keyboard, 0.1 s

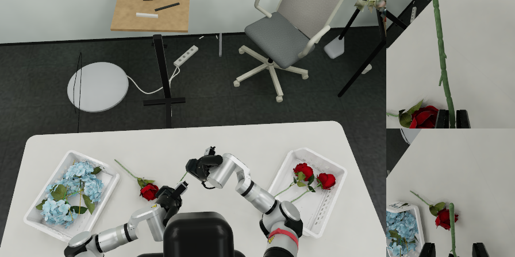R -2 1161 393, -46 84 27, 76 53 -37, 36. L -92 1234 314, 18 76 63, 72 33 -60, 5. Camera 1417, 0 89 46, 100 0 0

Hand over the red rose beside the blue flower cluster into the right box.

R> a2 f3 w1 L> x5
